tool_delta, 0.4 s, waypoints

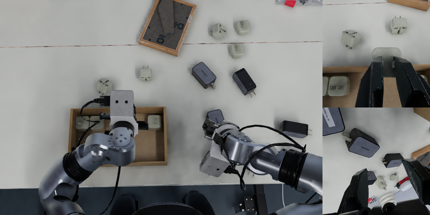R 130 800 217, -11 85 51, -92 -27 27, 47. L -84 803 274, 0 62 78, 100 2 -1, 14. Camera 917, 0 95 31, 100 0 0

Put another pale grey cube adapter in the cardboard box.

R500500500500500500499 L481454478503507496486
